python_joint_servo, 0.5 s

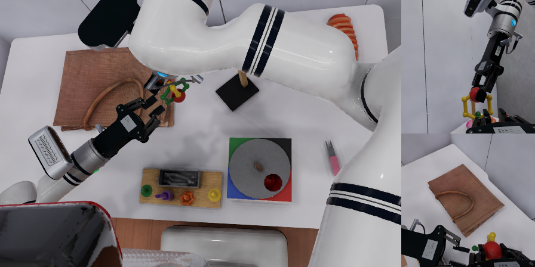R joints 77 77 -121 -90 -98 -78 196, 386 -3 309, 24 37 -90, 83 -56 -1, 31. L joints -8 -86 150 96 -41 33 10, 337 25 279, 64 -77 0, -77 -64 -1, 20. Camera 134 -204 831, 25 23 -94, 5 -97 -22
right.servo_j([1.341, 1.341, -2.108, -1.576, -1.707, -1.367, 3.429])
right.gripper.move(0.031)
left.servo_j([-0.135, -1.508, 2.612, 1.680, -0.708, 0.569, 0.171])
left.gripper.move(0.020)

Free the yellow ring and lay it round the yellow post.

right.servo_j([1.341, 1.342, -2.107, -1.576, -1.708, -1.368, 3.430])
right.gripper.move(0.000)
left.servo_j([-0.153, -1.617, 2.559, 1.670, -0.742, 0.469, 0.221])
left.gripper.move(0.019)
